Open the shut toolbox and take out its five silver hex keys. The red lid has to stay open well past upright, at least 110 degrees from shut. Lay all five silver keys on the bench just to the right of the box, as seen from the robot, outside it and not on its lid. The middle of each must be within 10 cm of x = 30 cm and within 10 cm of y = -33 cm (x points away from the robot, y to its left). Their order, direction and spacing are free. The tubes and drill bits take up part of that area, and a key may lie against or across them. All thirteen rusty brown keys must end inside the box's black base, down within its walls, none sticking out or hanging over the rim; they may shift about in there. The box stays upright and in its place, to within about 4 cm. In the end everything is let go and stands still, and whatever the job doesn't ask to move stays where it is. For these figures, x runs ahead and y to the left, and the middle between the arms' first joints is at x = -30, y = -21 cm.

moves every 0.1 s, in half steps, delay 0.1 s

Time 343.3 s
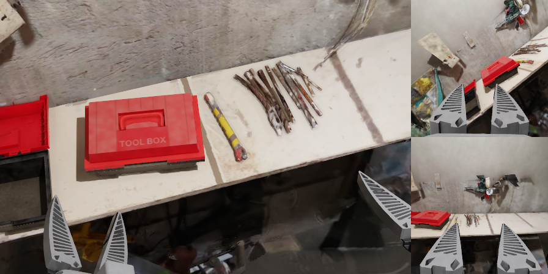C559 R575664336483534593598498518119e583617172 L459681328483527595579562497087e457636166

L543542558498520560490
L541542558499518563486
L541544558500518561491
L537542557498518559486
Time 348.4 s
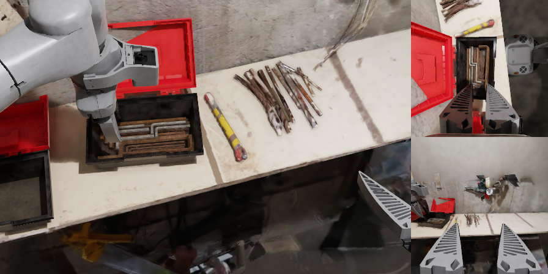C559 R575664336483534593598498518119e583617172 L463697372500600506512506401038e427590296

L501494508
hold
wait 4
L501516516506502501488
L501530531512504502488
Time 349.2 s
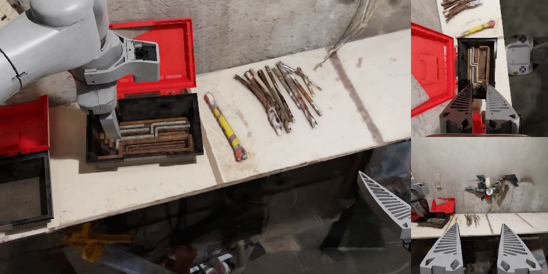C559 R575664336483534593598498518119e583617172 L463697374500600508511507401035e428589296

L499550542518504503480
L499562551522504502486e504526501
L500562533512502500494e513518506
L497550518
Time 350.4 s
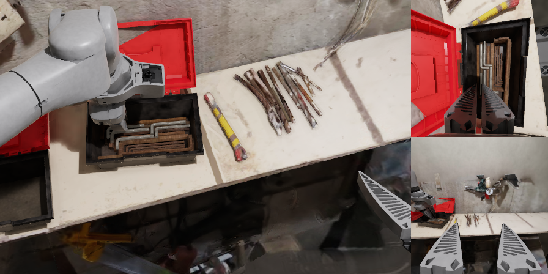C559 R575664336483534593598498518119e583617172 L463714386499598521509521403010e432596298

L498504498500500500489
L498504498500500500489
hold
Le504492503
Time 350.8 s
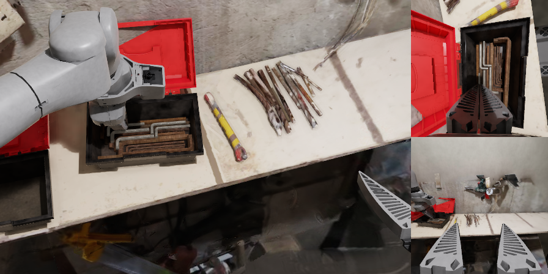C559 R575664336483534593598498518119e583617172 L463714386499598521508521403000e432596298

Le504492503
hold
hold
hold
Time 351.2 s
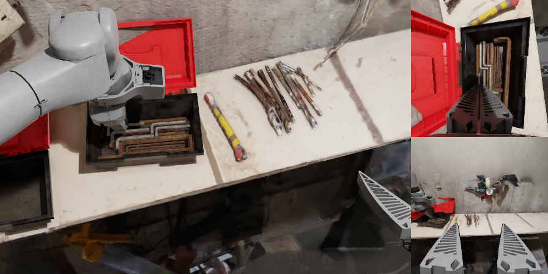C559 R575664336483534593598498518119e583617172 L463714386499598521508521403000e432595298

hold
L501486494498500502514
L504470489498500502509
L517468474488498498510
L525476460476496498500
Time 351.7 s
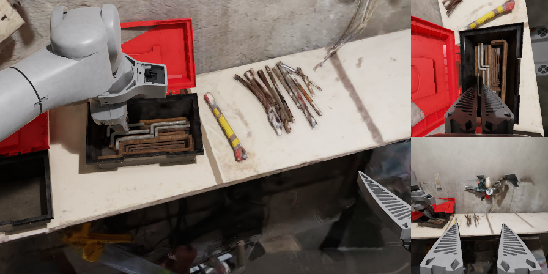C559 R575664336483534593598498518119e583617172 L464712383499598518508518402008e433594299

L523494474482498499500
L520506491490500498500
L509518493e524488512
L505522497e519488509
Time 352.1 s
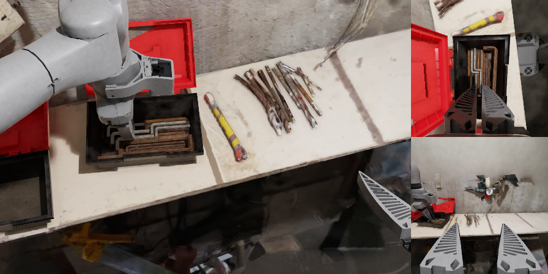C559 R575664336483534593598498518119e583617172 L468714377500600506510505401010e438592302

L500504512
L501506506
L502506500
L500504498
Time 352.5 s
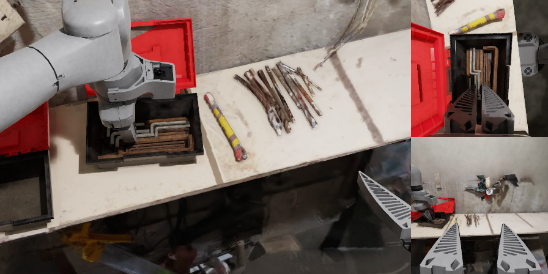C559 R575664336483534593598498518119e583617172 L468714378500600507510507401010e440591303

L500504498
L501504496
L501504496500500500489
L501504496500500500489
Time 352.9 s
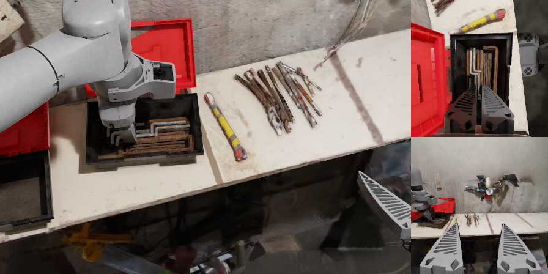C559 R575664336483534593598498518119e583617172 L468714379500600507510507401006e440591303

L499502496
hold
hold
hold
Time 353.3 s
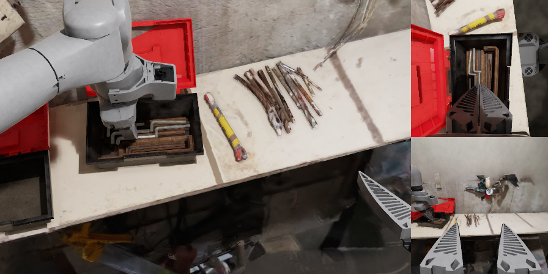C559 R575664336483534593598498518119e583617172 L468714378500600507510507401000e440591303

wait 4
L498488502500500500514
L495474505500500500509
L489482518502500500509
L485498530
L494512521e525496510
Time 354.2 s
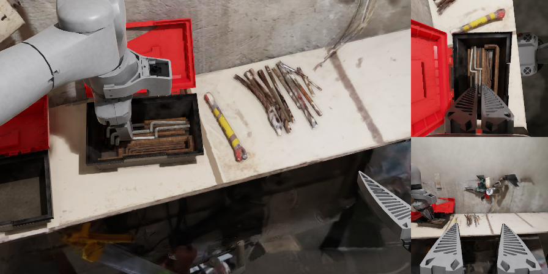C559 R575664336483534593598498518119e583617172 L465712380500600506511506401009e440590303

L502518511e523498510
L505508515
L500500500500500500500
L500500500
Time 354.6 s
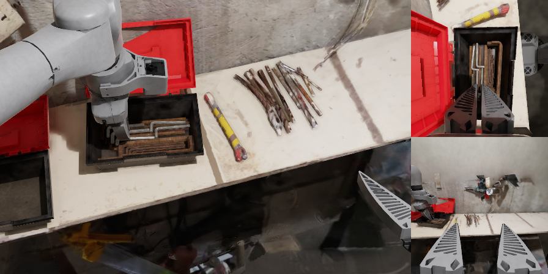C559 R575664336483534593598498518119e583617172 L464714380500600506512506401009e441590303

L501492496
L502490498
L501492504
L501496506
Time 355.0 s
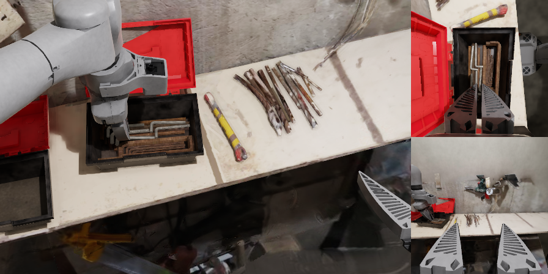C559 R575664336483534593598498518119e583617172 L464713379500600504512504401010e441590303

L501496506
L501496506
L501492506
L501486504
L507490509504502501500
L508496514
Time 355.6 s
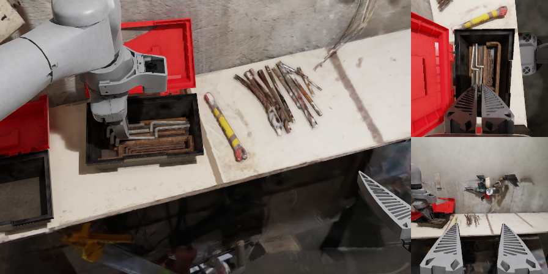C559 R575664336483534593598498518119e583617172 L464712379500600505511505401010e441589303

L509500518504500499500
L513500520506502499500e515488507
L512500514e513488506
L505492515
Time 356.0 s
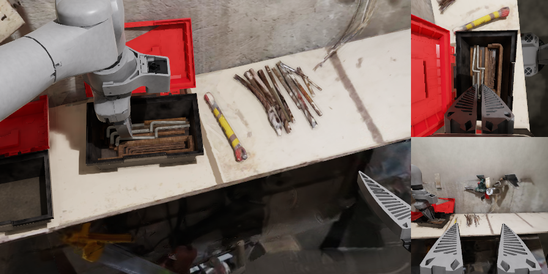C559 R575664336483534593598498518119e583617172 L466713381500600507511507401010e442588304

L505498509
L505504507
L505508507
L505512505
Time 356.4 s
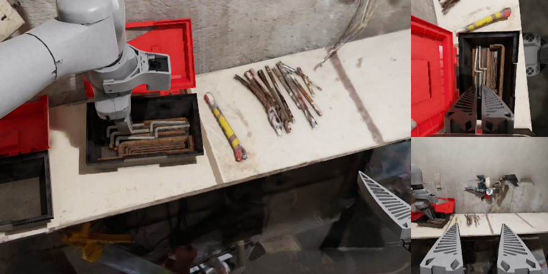C559 R575664336483534593598498518119e583617172 L466713382500600508511508401010e443588304

L503510505
L503508505
L503506505e510496504
L503502505e510494504
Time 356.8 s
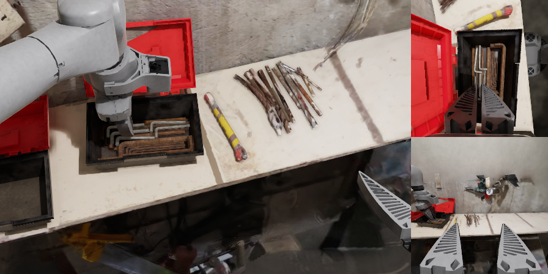C559 R575664336483534593598498518119e583617172 L466715382500600508511508401010e444588304

L504500503
L505498505
L503498505500500500490
L503498505500500500490
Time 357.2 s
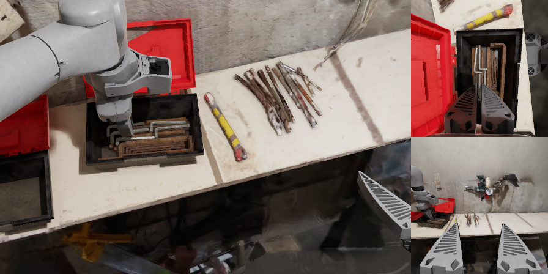C559 R575664336483534593598498518119e583617172 L466715383500600508511508401005e445588305

hold
L502500498500500500496
L500500498500500500496
hold
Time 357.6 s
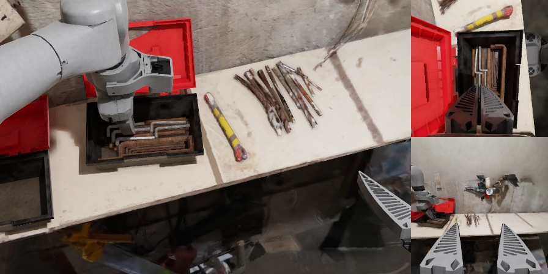C559 R575664336483534593598498518119e583617172 L467715382500600508510508401005e445588305

hold
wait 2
L500478500
L502458498
L523432498
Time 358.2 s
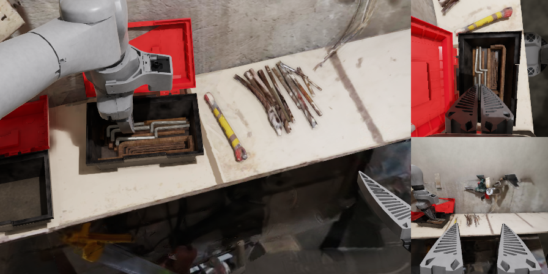C559 R575664336483534593598498518119e583617172 L467711382500600508511508401005e445585305

L543416499
L583426502500510498495
L611444503504518499495
L634472501506526499495
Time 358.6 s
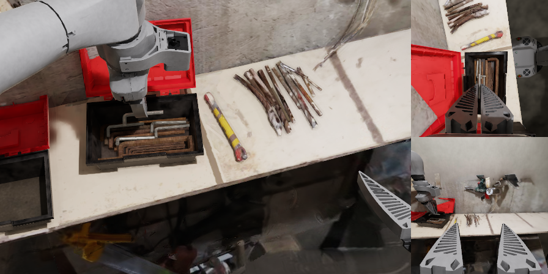C559 R575664336483534593598498518119e583617172 L477699382500600508507508401005e447579305

L642492502508532499495
L646500503508534499495
L648502501509534497495
L646510503511536498495
